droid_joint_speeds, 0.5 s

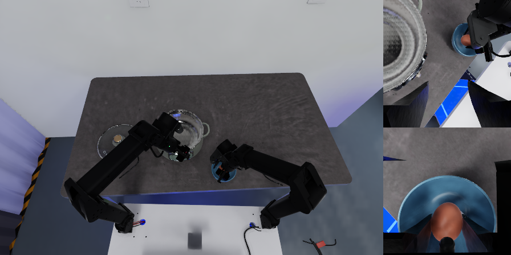R joints 37 85 49 -42 -1 -15, 220 -134 39, 10 13 -99, 79 -61 0, 41. L joints -39 82 84 -65 16 -1, 234 58 226, 9 -50 -86, -69 -66 31, 53. Camera -122 46 986, 53 -3 -85, -3 -100 2

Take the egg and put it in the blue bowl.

[-0.01, 0.04, -0.02, 0.06, 0.00, -0.01, 0.62, 0.00, 0.00, 0.00, 0.00, 0.00, 0.00, 0.42]
